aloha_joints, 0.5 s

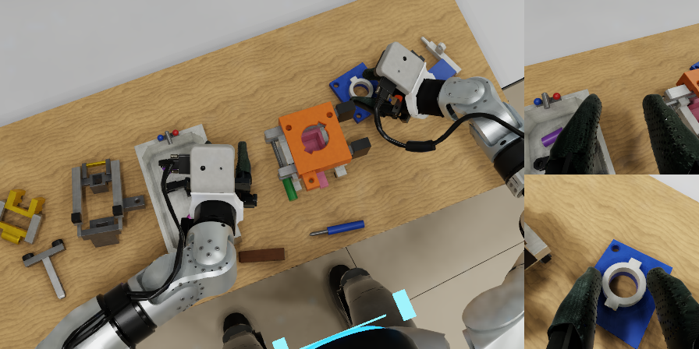R joints -28 -54 28 24 43 18 39, 372 -203 60, 61 54 -58, 66 -75 -1, 35. L joints -69 60 -71 -33 -102 17 57, 331 27 149, 80 -36 -49, -40 -91 1, 31. Camera 85 78 951, 24 -10 -97, -38 -92 0
[-1.205, 1.049, -1.243, -0.569, -1.788, 0.301, 0.994, 0.42, -0.492, -0.935, 0.496, 0.417, 0.742, 0.315, 0.676, 0.48]

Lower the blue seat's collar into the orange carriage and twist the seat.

[-1.225, 1.210, -1.184, -0.635, -1.819, 0.326, 0.798, 0.99, -0.511, -1.020, 0.476, 0.219, 0.800, 0.485, 0.598, 0.00]
